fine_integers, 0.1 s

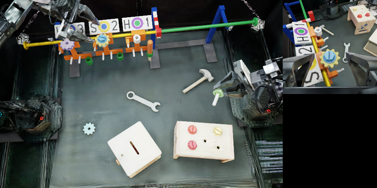R -18 -244 270, -8 79 -60, -43 -57 -70, 25. L 204 165 333, -23 -82 -53, -95 31 -8, 62. Camera -309 23 1003, 37 -1 -93, -6 -100 -2
-1840,-24399,26964,-21934,4478,3251,2498,20396,16495,33295,12726,-18389,8001,6224

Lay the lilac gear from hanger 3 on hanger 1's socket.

-2056,-24118,25959,-22222,4610,3313,0,20418,17667,34122,12721,-19383,8012,6360
